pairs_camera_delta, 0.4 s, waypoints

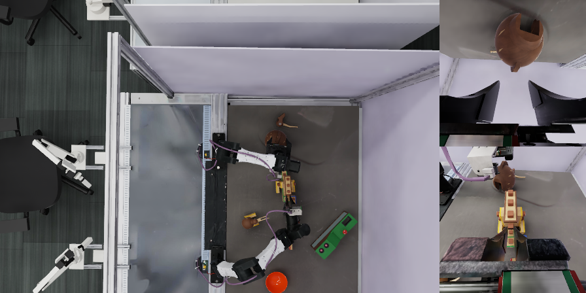R 351 260 1879, -5 -96 28, 100 -6 -3, 13. L 298 -26 1853, 15 -41 90, -99 -8 13, 67. Camera 2009, -3 -2 -100

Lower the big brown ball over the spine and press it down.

R: position x=+0 y=+0 z=+0 grip=-13 | L: position x=+1 y=-8 z=+4 rotation rx=+4.8 ry=-5.0 rz=+10.1 grip=+1
